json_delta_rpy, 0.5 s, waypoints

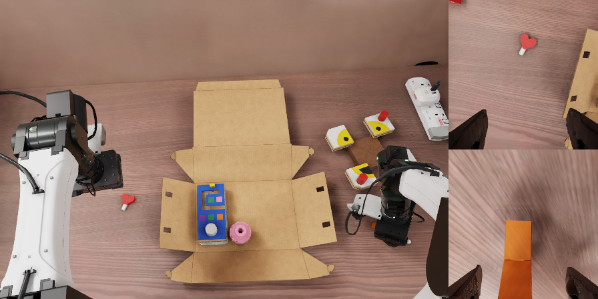R 253 -351 23, -17 -30 -94, 88 -48 -1, 59. L 327 298 213, 16 3 -99, 15 -99 0, 60. Camera 10 55 898, 49 -1 -87, -4 -100 -1

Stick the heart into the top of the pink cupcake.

{"right": {"position": {"x": 38.2, "y": 14.2, "z": 77.4}, "rotation": {"roll": 1.2, "pitch": -4.2, "yaw": -9.5}, "grip": 0.62}, "left": {"position": {"x": 55.5, "y": -5.9, "z": -106.6}, "rotation": {"roll": -1.6, "pitch": 21.9, "yaw": -23.0}}}
